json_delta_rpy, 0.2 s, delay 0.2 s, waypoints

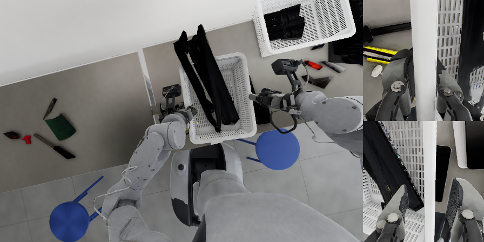R 388 -95 231, 33 38 -86, 12 -92 -36, 46. L 358 148 154, 42 -31 -85, 13 -91 40, 9. Camera 295 163 768, 1 4 -100, -1 -100 -4

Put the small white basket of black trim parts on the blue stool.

{"right": {"position": {"x": 10.2, "y": 14.9, "z": -40.0}, "rotation": {"roll": -0.9, "pitch": -0.1, "yaw": 0.9}}, "left": {"position": {"x": -0.2, "y": 0.8, "z": -0.2}, "rotation": {"roll": 0.0, "pitch": 0.0, "yaw": -0.1}, "grip": 0.00}}
